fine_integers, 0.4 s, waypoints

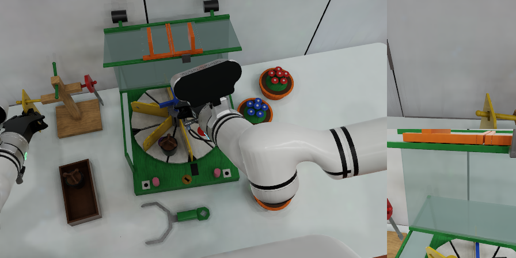R 464 -28 154, 73 16 -66, 22 -98 -1, 0. L 517 302 99, 79 2 -61, 3 -100 0, 3. Camera 103 35 782, 42 -8 -90, -19 -98 0
46402,-2818,15405,-27667,-2983,-12433,0,51735,30151,9949,-28086,-452,-13785,280

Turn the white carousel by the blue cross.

46464,-2881,15393,-27688,-2972,-12431,0,51924,29178,9765,-27773,-554,-14323,0
